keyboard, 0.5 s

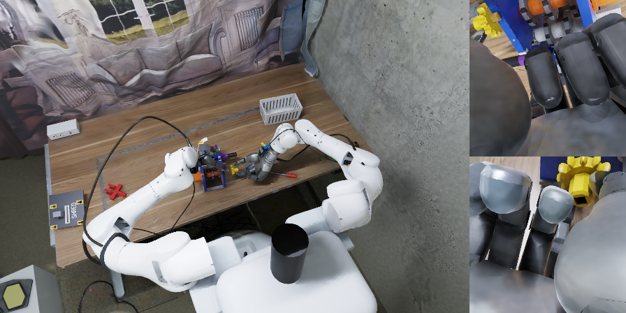R 7 1167 706, -99 13 -10, -16 -84 52, 17, tips -46 -152 230, -45 -179 230, -8 -128 156, 13 -124 144, 20 -139 139. L -72 1074 674, 44 88 -19, -39 38 84, 93, tips -70 123 226, -70 230 222, -16 144 139, 0 148 130, 17 150 127. Camera 1238, 0 83 55, 100 0 0

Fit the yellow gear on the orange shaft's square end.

R> x17 L> a2 x1
